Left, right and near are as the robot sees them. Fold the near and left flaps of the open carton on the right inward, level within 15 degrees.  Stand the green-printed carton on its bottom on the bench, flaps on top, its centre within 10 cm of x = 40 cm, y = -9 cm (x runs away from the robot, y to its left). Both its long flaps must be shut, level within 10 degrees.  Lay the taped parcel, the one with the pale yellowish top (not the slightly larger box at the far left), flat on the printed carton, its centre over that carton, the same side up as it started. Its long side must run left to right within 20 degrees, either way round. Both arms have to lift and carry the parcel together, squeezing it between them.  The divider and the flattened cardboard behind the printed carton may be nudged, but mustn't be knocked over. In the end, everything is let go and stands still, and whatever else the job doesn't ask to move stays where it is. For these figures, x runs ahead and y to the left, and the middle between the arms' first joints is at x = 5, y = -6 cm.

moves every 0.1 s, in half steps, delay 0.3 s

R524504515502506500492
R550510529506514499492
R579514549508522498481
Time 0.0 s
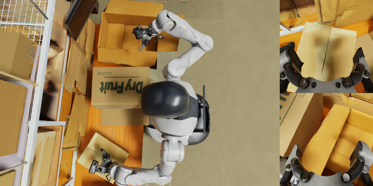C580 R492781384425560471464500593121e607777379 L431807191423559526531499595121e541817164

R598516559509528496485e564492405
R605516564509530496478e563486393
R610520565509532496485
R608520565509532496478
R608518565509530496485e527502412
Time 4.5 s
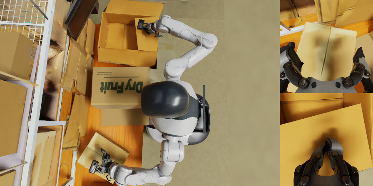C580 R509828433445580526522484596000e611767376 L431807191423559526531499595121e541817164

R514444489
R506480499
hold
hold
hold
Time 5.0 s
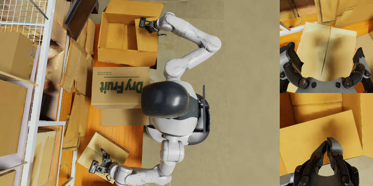C580 R513812428445579526521484596000e615765370 L431807191423559526531499595121e541817164

hold
R516500488506486507514
R529500477511472514509
R550504468515462521519
R562502459519452526513
R568504457519452528523
R567502460519452530516
R564500458518450533523e520412454
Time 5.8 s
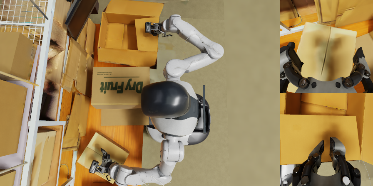C580 R519812422431571516497475597016e620770360 L431807191423559526531499595121e541817164

R580508438523434528515e517410469
R596518408528420532521e512426471
R605524379533408537514e509436475
R607540333539400542515e509456461
R608556294545396543509e509476451
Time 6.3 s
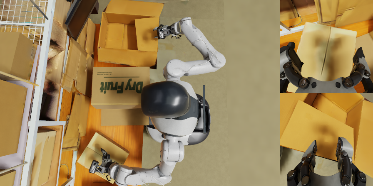C580 R528810417415553505477456587051e624775347 L431807191423559526531499595121e541817164

R593576258547402544506e509500426
R574586246545416543500e508518412
R542582275536442541500e504530411
R504558333526470539500
R456532401515486529500
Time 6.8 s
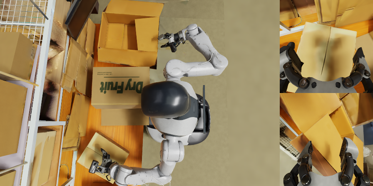C580 R539816393408530476461423551069e626771340 L431807191423559526531499595121e541817164

R423518444508492519500e499516513
R408504474506494509500e501502549
R409500486
R436470500489500498500
R465442508483506496500
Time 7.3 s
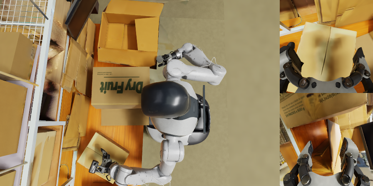C580 R532827363410515460474407526069e626778329 L431807191423559526531499595121e541817164

R489430521477512489500e508438506
R499426529470516485500e507426503
R505434546462520478500
R506438562456524478500
R508452578453528476513
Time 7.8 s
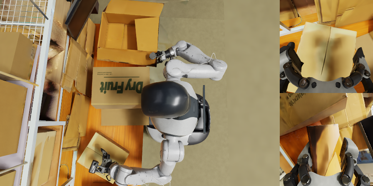C580 R520815366408513464472414542069e626773335 L431807191423559526531499595121e541817164

R509462590451530475513
R509474601452530472525
R510480604454530472518
R509492609464526469524
R508500611474522469515e452404577
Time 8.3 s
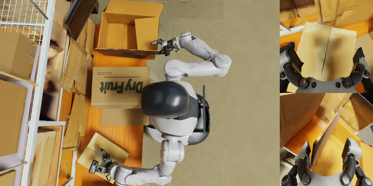C580 R522802385404519481473449582084e625757339 L431807191423559526531499595121e541817164

R506514612490516467515e443412583
R507532607502510463507
R499550591510498463506
R493564576515490466500
R490572554512486473500
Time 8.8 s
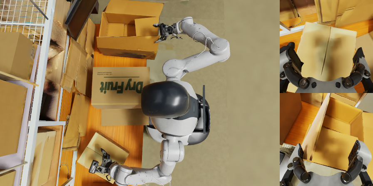C580 R524801413409541495484476596115e616739355 L431807191423559526531499595121e541817164

R489572540511486477500e452498567
R491568525507490486500e459500553
R496564511502494491500
R499498502
R498434500
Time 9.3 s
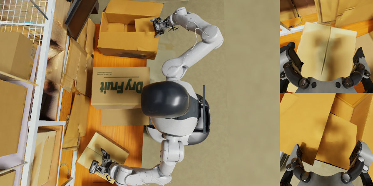C580 R523817429422563494470471591119e606736371 L431807191423559526531499595121e541817164

R501440504
R503480503
hold
hold
hold
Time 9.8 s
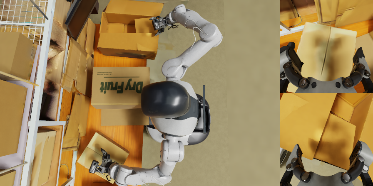C580 R523814430424565494468471590119e603733372 L431807191423559526531499595121e541817164

R481488474493498496490 L512496518507500494500
R465476449486498491490 L524494533512500489500
R445460423482496484476 L536486557519502483500e495472470
R437454406477496481482e425406477 L546484573524504478500e491462463
R430450395477492479472e405400471 L552486574521506475500
R435458396478494474481 L551484576521504475500
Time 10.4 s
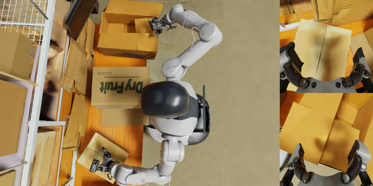C580 R518810423427567488467480592108e599728371 L434807196427561530530490595121e540816163

R433456399478494476471 L548482575523504476500e483476481
R435456398476494475481 L548486575524504478500e491472478
R436456400478494476472 L545496568521502477493
R427446390475492479481e513518522 L545500572523504476493
R420446377471490482475e469494509 L545504572525504476489e497496497
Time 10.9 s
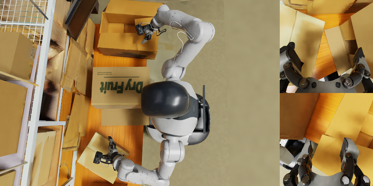C580 R500797397439574470463507593065e579708364 L447803215443568546527463589121e537811158

R421454373471490482484 L543508570525504476492e503494493
R434480386477492481480 L541518562523504474487
R441496399483494479487e437488502 L542520564525504474490
R445508398483494481485e459508528 L542520566525502476484e513516511
R444506394480494486491 L542522566525502476489e518512508
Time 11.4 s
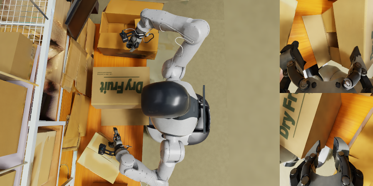C580 R482786370453573450463535586027e571705363 L459804232459567562517439577107e536810158

R449514395480494486492 L543528562523504474484
R451518396482496486500e446522541 L541526562525504474489
R465526420487496489492e458528549 L523514538517502484494
R475526438488496493495 L507506513506500492500e505490486
R486534468495498495500 Le500476473
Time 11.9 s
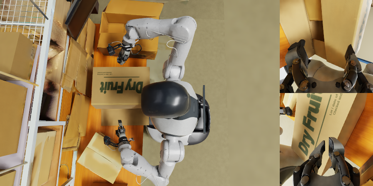C580 R468787344465570438467553578006e556704366 L469809249475559577503421561084e538814162

R494536485 L501506498
R501522496e495512515
R501506498e503510514
hold
hold
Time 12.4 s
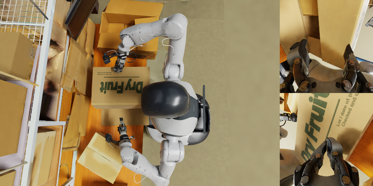C580 R463795334470568433468559574000e548708372 L471810252478556580499418557080e540815162

hold
hold
hold
hold
R500504500
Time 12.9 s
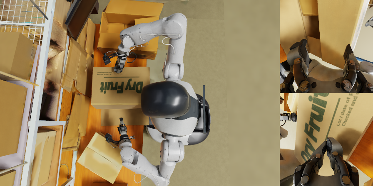C580 R463795333470568433468559574000e548709373 L471810252478556580499418557080e540815162

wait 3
R500512498
R500514498
R502512500
R500508500
R500508500
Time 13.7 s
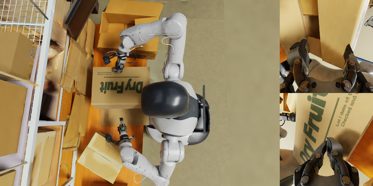C580 R463796333470568433468559574000e548709374 L471810252478556580499418557080e540815161

R502508500
R502508500
R500508500
R500504500
R500506500
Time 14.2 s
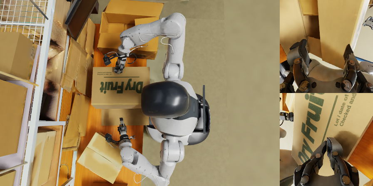C580 R463798333470568433468559574000e547710374 L471810252478556580499418557080e540815161

R502508501
R502508501
R503510503
R503510503
R503510503
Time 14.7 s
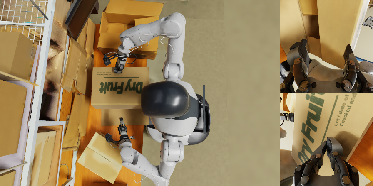C580 R463798333469567432467559574000e547710374 L471810252478556580499418557080e540815161

R503510503
R505510505
R505510505
R505510505
R505510505
R505510513
R505510519500502498500
R503508530
R502508534498502499500
R503508538e512528534
R503510538497502497500e513532538
R504510536
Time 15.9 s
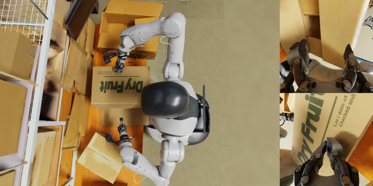C580 R463798335469565431467561572000e547711376 L471810252478556580499418557080e540815161

R504512536497502497500
R505512538
R505514538497502497500e510532533
R505514538e513538536
R505514538497500497500
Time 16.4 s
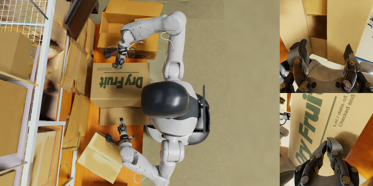C580 R463798342468563429467563570000e549716382 L471810252478556580499418557080e540815161

R505514538497500497500
R506514536
R506516534497502495500e510534526
R506518536497502495500e512542532
R506518534
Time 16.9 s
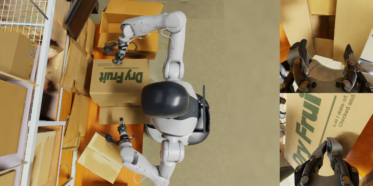C580 R462798350469561427466565568000e551723388 L471810252478556580499418557080e540815161

R506520534497500497500
R508520533e505536521
R508520533497502495500e510540524
R507518529495500497500
R507518523
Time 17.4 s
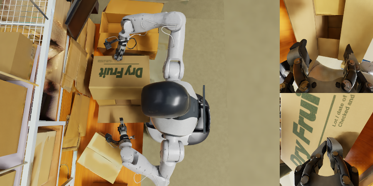C580 R462799358468558425467567566000e552729393 L471810252478556580499418557080e540815161

R508518519
R508520519499500494500
R509522521e506538517
R508522519497500497500e508544519
R509518512
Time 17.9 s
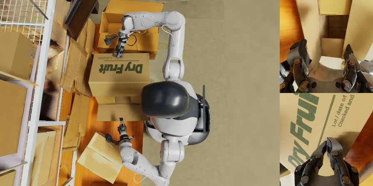C580 R462800364468556424467569565000e553736396 L471810252478556580499418557080e540815161

R509520514
R509520514
R509520512499498494500e502526510
R511520510499498494500e502530510
R510518508
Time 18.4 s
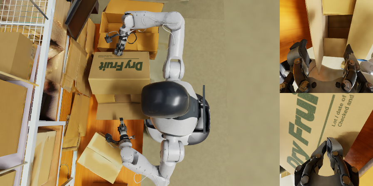C580 R462801368467555423467570563000e555742399 L471810252478556580499418557080e540815161

R510518508
R510520508
R510520508499498496500
R510520508
R510520508
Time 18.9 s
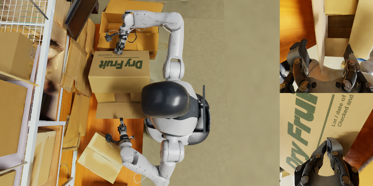C580 R462802370467554422468571563000e555745400 L471810252478556580499418557080e540815161

R510520506
R510518506e501520506
R510518506499498494500e501522506
R510518506
R509518504
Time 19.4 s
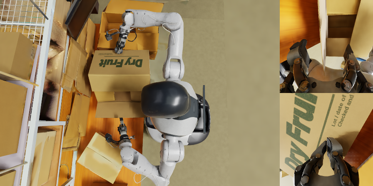C580 R462803372467553422467571562000e554747401 L471810252478556580499418557080e540815161

R510516500
R510516500
R510516498
R510518498
R510518498
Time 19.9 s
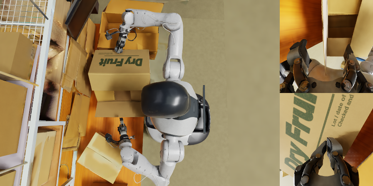C580 R462804373468553422467572562000e554750401 L471810252478556580499418557080e540815162

R510518498
R510518498
R510518498
R510518498
R510516498
R510516500
R510516500
R510518498 L500508518500500500491
R510518498 L500518535500500500491
R510518498 L502528559500502502478
R510518498 L500536572500502502483
R510518498 L504538579500502500474
R510516498 L504538577500500498483
R510516498 L503522549501502498460
R510516498 L502506518502502500460
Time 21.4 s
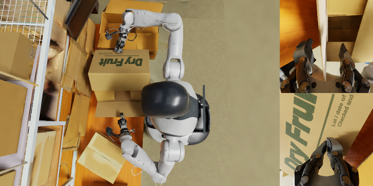C580 R462804373468553422467572562000e554750401 L470817264477556579500418558054e537818167

R510518498 L499498502500500502470
R510518498 L500498502500500500490
R510518498
R510518498
R510516498
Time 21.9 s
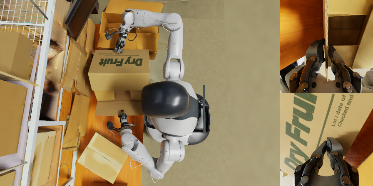C580 R462804373468553422467572562000e554750401 L470821271478556580499418558005e534821172

R512516497
R512516497
R510518498
R512518497
R512518497
R512518497
R512518497
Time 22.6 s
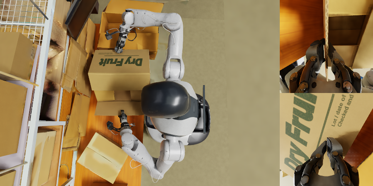C580 R462804374467553422467572562000e554749401 L470821271478557580499418558005e534821171

R512518497
R512518497
R512518497
R510498508
R510478516
R504440526 L494494485
R498410533 L486488466500502500497
R494398520 L477484444500502502497
R495398503 L470482431499502502497
R498438499 L466482426498502500497
R498476500e497470488 L466478426
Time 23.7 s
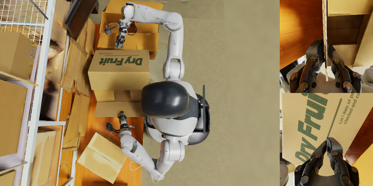C580 R463792378470554421469573561000e554747401 L470819268480556581501418557004e534820169

Re496474491 L467474428498500500497
R501502504 L470470431498502500497
L475460438e490452459
L481452445e492448457
L488448456
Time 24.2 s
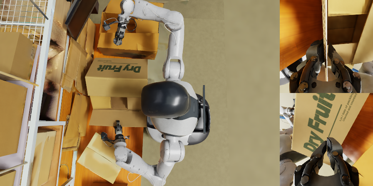C580 R463781378470554421468572561000e554741398 L463814251483556581503418557004e534813162

Re496484493 L490446465
Re496482493 L493452479
L494458485e493454471
L496464493e495450470
L496472493
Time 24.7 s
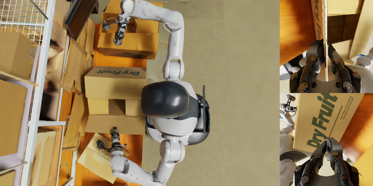C580 R463781378470554421468572561000e553740398 L461802241483556581503418557004e531804154

L497478497
L497484497
L500488498e502470483
L500490498e504466481
L499492494
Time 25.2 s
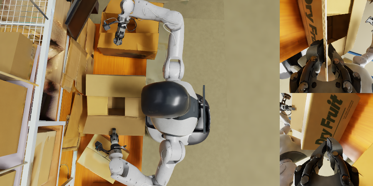C580 R463781378470554421469572562000e553739398 L460794240483556581502418557004e529797150

L497490497
L498488499
L498488499e500478490
Re497490497 L498492499e504480489
Re497490497 L499498496
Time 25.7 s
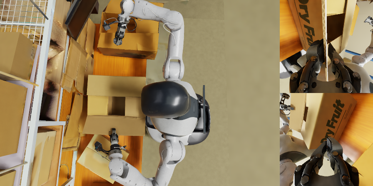C580 R463781378470554421469572562000e553738397 L460792239483556581502418557004e529792148

hold
hold
hold
hold
L498494500500500502514
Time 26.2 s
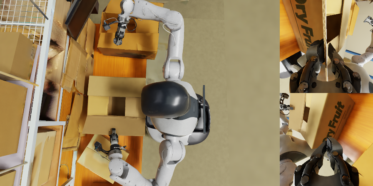C580 R463781378470554421469572562000e553737397 L460791239483557581503418558004e529790147

L500490500500500502512
L500484502500500500535
L502482501500500500527
L503480505500502500540e494478493
L501480506500502500528e492474494
L498472511496500501540
L500464516496500501530
